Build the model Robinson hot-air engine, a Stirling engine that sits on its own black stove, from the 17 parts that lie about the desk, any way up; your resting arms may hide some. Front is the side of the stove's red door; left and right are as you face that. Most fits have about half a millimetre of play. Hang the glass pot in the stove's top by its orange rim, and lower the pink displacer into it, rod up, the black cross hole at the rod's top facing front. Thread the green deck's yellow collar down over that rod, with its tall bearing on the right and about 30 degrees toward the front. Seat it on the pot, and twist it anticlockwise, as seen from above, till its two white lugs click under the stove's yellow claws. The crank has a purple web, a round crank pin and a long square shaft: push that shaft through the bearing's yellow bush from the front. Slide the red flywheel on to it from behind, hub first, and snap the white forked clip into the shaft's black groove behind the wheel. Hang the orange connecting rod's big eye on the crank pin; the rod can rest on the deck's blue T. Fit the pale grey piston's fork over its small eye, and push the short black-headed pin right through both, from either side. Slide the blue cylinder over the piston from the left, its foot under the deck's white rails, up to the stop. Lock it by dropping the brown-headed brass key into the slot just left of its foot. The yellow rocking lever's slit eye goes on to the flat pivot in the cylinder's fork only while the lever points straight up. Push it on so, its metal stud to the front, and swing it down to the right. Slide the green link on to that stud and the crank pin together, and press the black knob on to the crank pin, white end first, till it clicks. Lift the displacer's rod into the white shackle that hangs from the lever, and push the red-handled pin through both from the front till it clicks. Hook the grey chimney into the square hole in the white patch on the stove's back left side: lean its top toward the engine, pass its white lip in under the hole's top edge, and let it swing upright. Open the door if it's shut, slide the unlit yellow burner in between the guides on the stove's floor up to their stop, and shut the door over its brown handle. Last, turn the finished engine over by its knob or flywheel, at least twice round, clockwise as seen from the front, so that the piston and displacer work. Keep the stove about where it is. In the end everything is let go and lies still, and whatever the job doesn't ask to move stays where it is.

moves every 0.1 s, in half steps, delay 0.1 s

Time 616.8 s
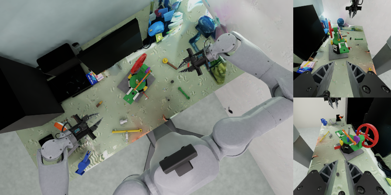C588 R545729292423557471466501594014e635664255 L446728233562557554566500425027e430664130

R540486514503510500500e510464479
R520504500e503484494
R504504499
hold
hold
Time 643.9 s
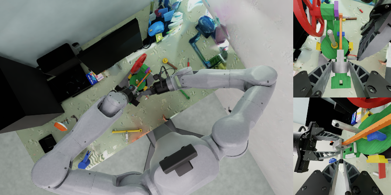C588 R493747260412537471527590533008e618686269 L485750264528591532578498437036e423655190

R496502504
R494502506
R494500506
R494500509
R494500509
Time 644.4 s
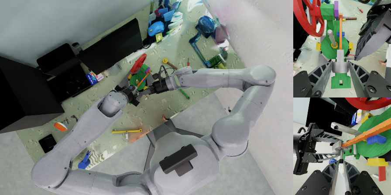C588 R492747261411536471526591533008e617687269 L485750264528591532578498437036e423655190

R494500509
R493500507
R493500507
R494500506
R496500504
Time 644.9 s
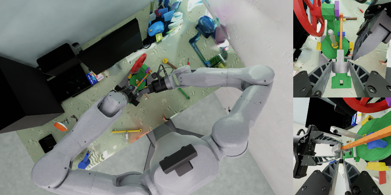C588 R491747262411536471526590533008e616687270 L484750264528591532578498437036e423655190

R497500503
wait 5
R497500503
R496500504
R496500504
R496500504
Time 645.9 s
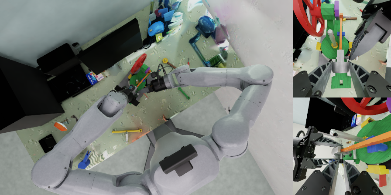C588 R490747263411536471526590533008e615688270 L485750264528591532578498437036e423655190

R494500506500500503493
R494500506
R496500504
R496500504
R496500504
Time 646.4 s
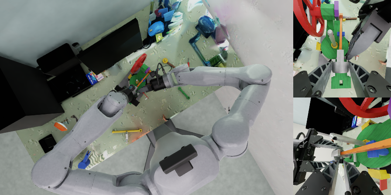C588 R489747264411535471525591533008e614689271 L485750264528591532578498437036e423655190

R494500506
R493500504
R494500503
hold
hold
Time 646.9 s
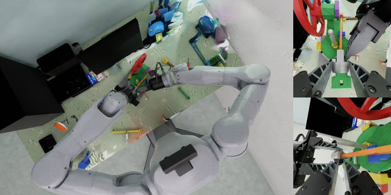C588 R488747265411535471525591533008e613689271 L484750264528591532578498437036e423655190

hold
hold
R499500501500498500514
R499500501500498500506
hold
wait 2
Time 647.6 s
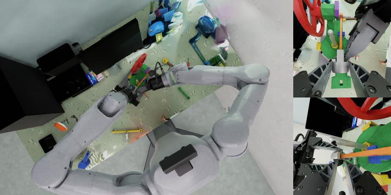C588 R487747265411536470525591533014e614688271 L485750264528591532578498437036e423655190

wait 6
R520494508e514484497
R554480519e537456491
R564478520e542450488
R538488512e525472491
R511496500
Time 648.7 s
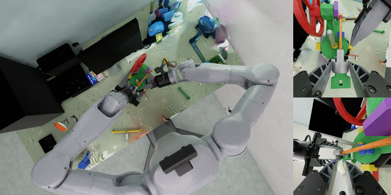C588 R496743269411535471525591534014e618683270 L485750264528591532578497437036e423655190

R501500493
R501502493
R501502493
R501502493
R501502493
R501502493
R500502494
R501502496
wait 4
L500500497
L498500493500498503490
L498500493
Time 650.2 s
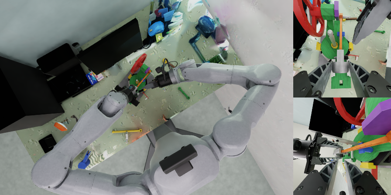C588 R496743268411535471525591534014e619682270 L484750264527591532578499438036e423655190

L503500494
hold
hold
L500498497499500499514
L500498497499500499514
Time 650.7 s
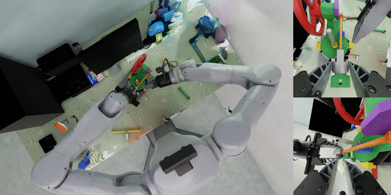C588 R496743268411535471525591534014e619682270 L485750263527591532578498438036e423655190

L500500500500500500511
hold
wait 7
R500498506503500500500e500498500
R503496517510502501500e503492500
R506488537521502504500e506484500
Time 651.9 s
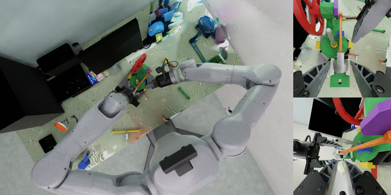C588 R497744269411536472525590536014e620681269 L485750263527591532578498438048e423655189

R509478556531502508500e510476498
R514466575540504511500e514470497
R523458586547504512500e517464494
R528446592554502513500e521462490
R533434593560500516500e524462484
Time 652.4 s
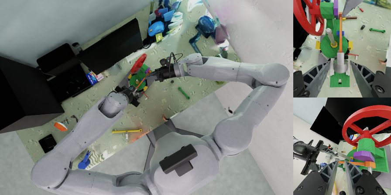C588 R501736286408536486518573566014e623674268 L485750263527591532578498438048e423655189

R540422589564498517500e528462480
R546418579568494516500e531464474
R552414564571490516500e532468470
R557416550571486516500e532476464
R561422534571482513500e533484460
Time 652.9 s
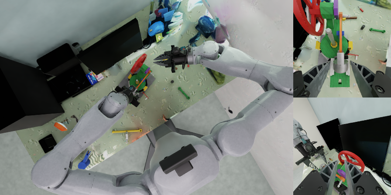C588 R513717301404526496501522598014e630667261 L485750263527591532578498438048e423655189

R565436519568480510500e532492459
R568452505565476508500e530502457
R569470495564474503500e528510457
R568488488562474499500e525522457
R562498485558472498500e521534459
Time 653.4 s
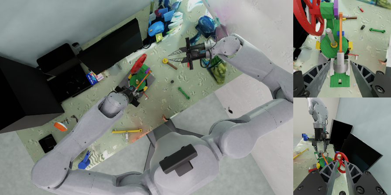C588 R530710298405528486476465590014e637668252 L485750263527591532578498438048e423655189

R555504486555472498500e514538466
R551518491552472495500e509540470
R548532488545474491500e505542477
R542536494539476491500e501542482
R535538495537478491500e497540486
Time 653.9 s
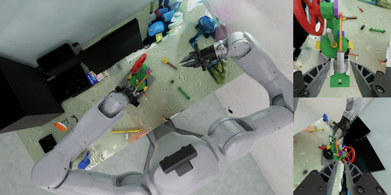C588 R544719293414544476451435557014e640677245 L485750263527591532578498438048e423655189

R530536501531480491500e496538490
R523532502525482491500e493534496
R516526507521486493500e493526499
R511516505515490496500e496520499
R507508507510494498500e496512499
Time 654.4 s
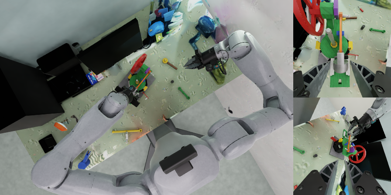C588 R550728292422556474438429534014e639684243 L485750263527591532578498438048e423655189

R503502506e499506499
R501500504
hold
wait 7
L493480493e495492482
L481446482e489480453
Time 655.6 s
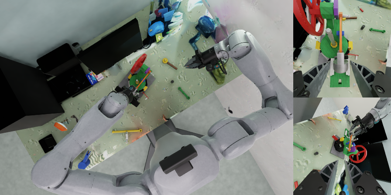C588 R550728293422557474438429532014e638685243 L485749263527591531578498438048e423655188

L479436482e489478445
L487462493e495488468
L496488499
hold
hold
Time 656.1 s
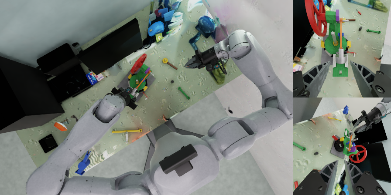C588 R550728293422557474438429532014e638685243 L482741260527591532578498438048e423651185

hold
L501498504e503494508
L509496522493502504500e516476544
L515494545487502510500e537452586
L519486563486502514500e558434607
L519480569488502516500e574430602
L519478563493502516500e573438582
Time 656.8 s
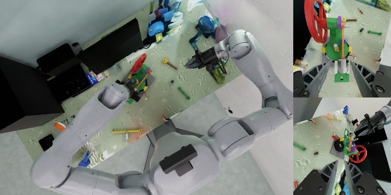C588 R550728293422557474438429532014e638685243 L487738271522595522578496438048e430643198

L512484542496500513500e553458552
L505494518499500507500e526482522
L497500506
L496502501
hold
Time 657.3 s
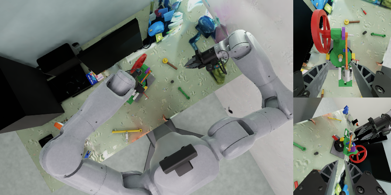C588 R550728293422557474438429532014e638685243 L488736276516597520578500438048e439637209

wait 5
L503516503e500510508
L510548510e503532525
L513562507e505540530
L510538498e502524516
L503512497
hold
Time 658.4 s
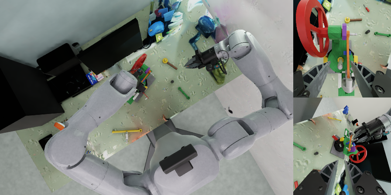C588 R550728293422557474438429532014e638685243 L490744278516597521578500438048e439641212

hold
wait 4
L500500500500500500460
L500500500500500500460
L500500500500500500466
L500500500500500500485
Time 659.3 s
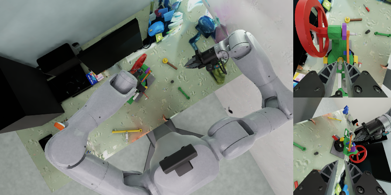C588 R550728293422557474438429532014e638685243 L490744278516597521578500438011e439641212

L500500500500500500490
L500500500500500500490
L500500500500500500490
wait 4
L500500500500516500490
L500500500500530500490
L500500500500532500490
L500500500500534500490
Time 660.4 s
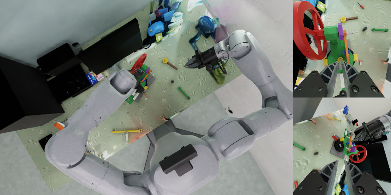C588 R550728293422557474438429532014e638685243 L490744278520596518566500425011e440640213

L499500499500534500490e521478512
L499500499500534500490e523480514
L499498499499536501490
L499498499499536501490
L497500500500520500490
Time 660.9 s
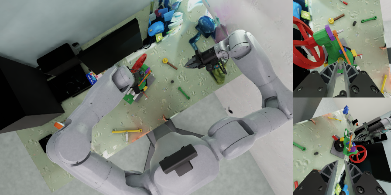C588 R550728293422557474438429532014e638685243 L490744278524596510538500407011e444637215

hold
hold
hold
L500500500499500501514
L500500500499500501512
L500500500500500500509
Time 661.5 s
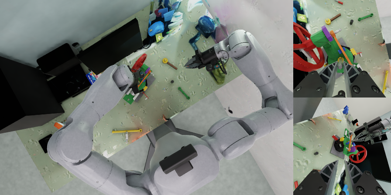C588 R550728293422557474438429532014e638685243 L490744278524597509536500407020e445636215

hold
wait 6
L496478499e498486490
L486440495e494464472
L484430496e494460466
L492460503e497478480
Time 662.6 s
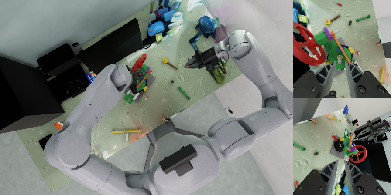C588 R550728293422557474438429532014e638685243 L488736277525596509536500407021e444633213

L499488501
hold
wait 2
L499500499e496500496
L491500497501498499500e487506490
L482504493501496496500e474514481
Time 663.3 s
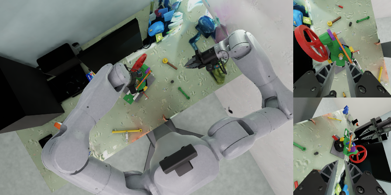C588 R550728293422557474438429532014e638685243 L486734277525596510537500407021e442632209

L472508489501494493500e463522472
L463510484501494490500e454530464
L453512479501492490500e447538451
L443518473503490489500e443546441
L433522466503486489500e442550430
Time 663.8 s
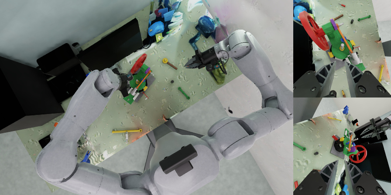C588 R550728293422557474438429532014e638685243 L477736274530595513541500409021e433638201

L424528457503484489500e445556419
L417534448503482491500e451560407
L411540433501480493500e459562396
L408542422500478494500e469560386
L404548410499476496500e481558379
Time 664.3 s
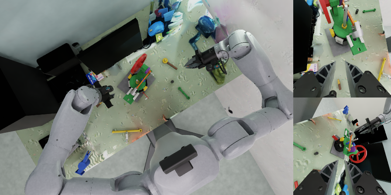C588 R550728293422557474438429532014e638685243 L453745258532592521555500417021e421653175

L404550395499474499500e495554373
L405552380496474501500e509546370
L409552367493474504500e522538371
L412550356490472507500e536530374
L421544346489472509500e548520379
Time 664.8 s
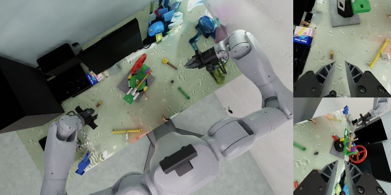C588 R550728293422557474438429532014e638685243 L428758228523594523572500431021e424664144

L431538338486472509500e558510386
L441532331483474509500e564502397
L451522338483476512500e568496407
L459514344483478512500e568488418
L471508352482480510500e565484433
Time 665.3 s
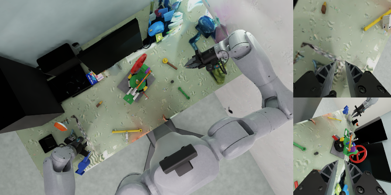C588 R550728293422557474438429532014e638685243 L412765187509599513585499448021e438665119

L478502365483482509500e563482444
L487498381486484509500e554482455
L491496403487488507500e546484467
L496496429490492504500e532488478
L498496462494496503500e520492488
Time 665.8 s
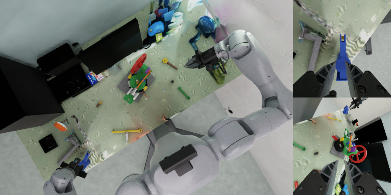C588 R550728293422557474438429532014e638685243 L408764160501600502591500458021e450662108

L500498483e507496496
L501500496
hold
hold
hold
L500500497500500500540
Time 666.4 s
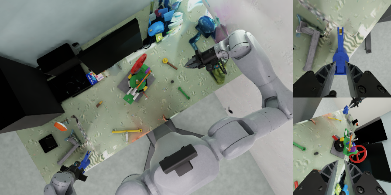C588 R550728293422557474438429532014e638685243 L408764158500600501591500459021e452661107

L500500500500500500540
L500500500500500500527
L500500500500500500508
hold
hold
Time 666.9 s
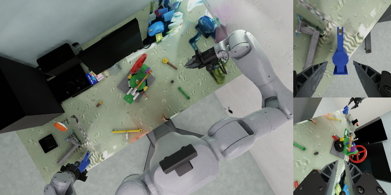C588 R550728293422557474438429532014e638685243 L408764158500600501591500459061e452661108

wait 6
L500524503e486504509
L499572504e462510525
L503584497e457514530
L504546493e478508517
L501510496
L499500501
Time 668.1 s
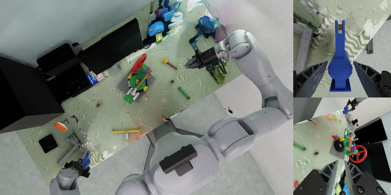C588 R550728293422557474438429532014e638685243 L408776158500600501591500459061e446662111

hold
hold
L500500500500500500460
L500500500500500500460
L500500500500500500460
L500500500500500500460
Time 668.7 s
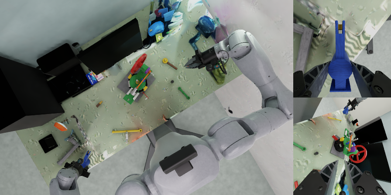C588 R550728293422557474438429532014e638685243 L408776158500600501591500459046e446662111

L500502500500500500460
L500502500500500500460
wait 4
R500498503e500498500
R499494507499504496500e502488507
R497486514497506492500e500472517
R492476520497506489500e499456527
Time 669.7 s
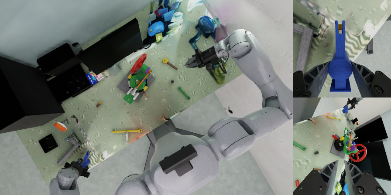C588 R550727295423559476437431535014e638681245 L408776158500600501591500459046e446662111

R486472526496506485500e495444537
R479468530495508482500e491432544
R472464534495512479500e482420550
R464462534495512476500e473412554
R452468529495510473500e460408559
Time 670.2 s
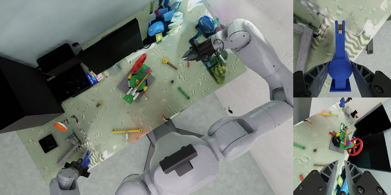C588 R545718302429568480432441544014e635668254 L408776158500600501591500459046e446662111

R438474524497510472500e446404562
R428472522501512470500e434402559
R417476514502512469500e419404558
R409490499501510467500e403408554
R402502486502508466500e389416548
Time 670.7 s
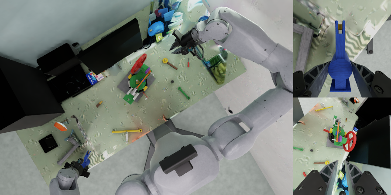C588 R525711308447584487426462556013e617643268 L408776158500600501591500459046e446662111

R401514473505506466500e378426543
R400524459507506467500e370436533
R404534446507504467500e366448523
R413542435508502466500e362460513
R421550426509500467500e361472505
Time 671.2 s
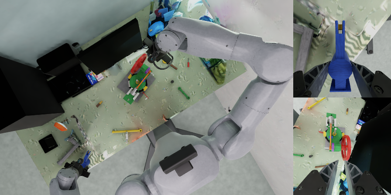C588 R501717298472596495424481562013e587628276 L408776158500600501591500459046e446662111

R432554418509500470500e368482495
R446554415509498470500e375492488
R458554414509496473500e384498482
R466552417510496476500e396504478
R479546424510496479500e409508476
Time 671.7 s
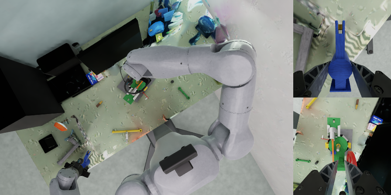C588 R489729278497600504422495562013e559625273 L408776158500600501591500459046e446662111

R485540432508496483500e426510476
R492532445507496484500e440510478
R497524458505496489500e456510482
R497514475503498494500e474506489
R498508487e490504496
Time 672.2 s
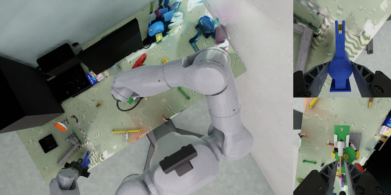C588 R487736267508599510421500561013e545627269 L408776158500600501591500459046e446662111

R500504494
hold
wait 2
L500482500e507496496
L500448500e520484486
L499440499e525480483
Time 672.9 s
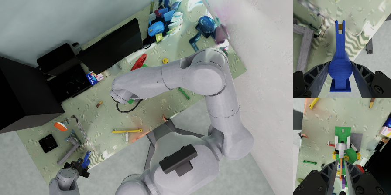C588 R486736266508599510421500561013e544627269 L409771158501600501591499459046e447662111

L497466497e514488491
L497492497
L500500497
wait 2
L503498508501502499490e496496504
L510490535508510494490e486488512
